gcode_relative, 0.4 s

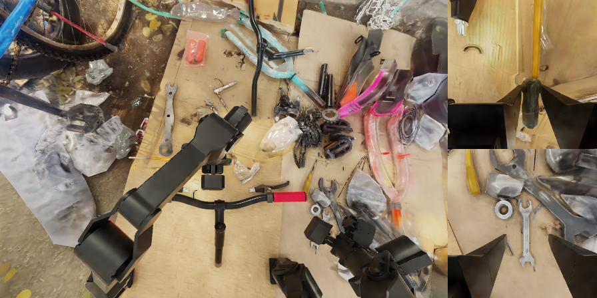R 111 -375 46, 27 -15 -95, -51 -86 -1, 58. L 322 -24 52, -4 7 -100, 100 -1 -4, 22. Camera 216 -35 637, 24 -4 -97, 0 -100 4

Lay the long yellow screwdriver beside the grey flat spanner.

T1 G91 G1 X0.0 Y0.0 Z0.0 A0.0 B0.0 C0.0 S57.7
T2 G91 G1 X12.4 Y18.5 Z1.7 A-0.6 B0.8 C-8.2 S0.0
